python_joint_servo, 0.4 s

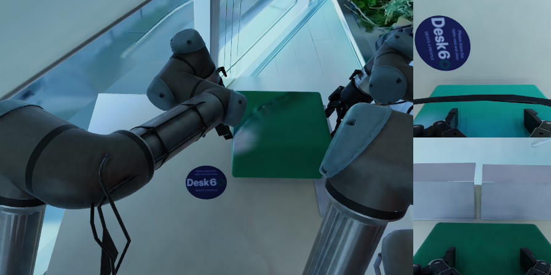R joints 64 -64 86 -104 -70 -114, 649 -345 139, 2 37 -93, -100 5 0, 87. L joints 58 -56 78 -123 -109 59, 661 -68 139, -1 -37 -93, 100 -4 0, 88. Camera -120 13 975, 66 -1 -75, -2 -100 0
right.servo_j([1.120, -1.115, 1.501, -1.807, -1.224, -1.997])
right.gripper.move(0.087)
left.servo_j([1.020, -0.974, 1.368, -2.155, -1.899, 1.037])
left.gripper.move(0.088)

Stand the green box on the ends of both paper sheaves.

right.servo_j([1.071, -1.028, 1.443, -1.812, -1.227, -2.054])
right.gripper.move(0.088)
left.servo_j([0.974, -0.871, 1.283, -2.190, -1.896, 0.989])
